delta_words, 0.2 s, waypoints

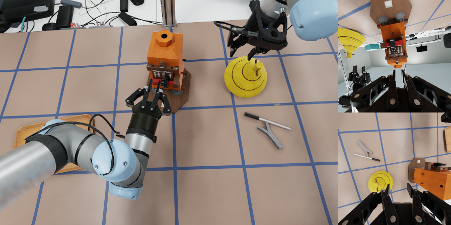R 196 551 451, -19 98 2, -97 -19 12, 55. L -72 553 352, 21 2 98, -97 -15 21, 21. Camera 798, -5 91 42, 100 5 0

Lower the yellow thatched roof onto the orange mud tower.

R right 23 down 8 away 4 ccw 1 tipright 2 open 1 L left 8 up 19 near 8 cw 1 tipleft 2 close 1
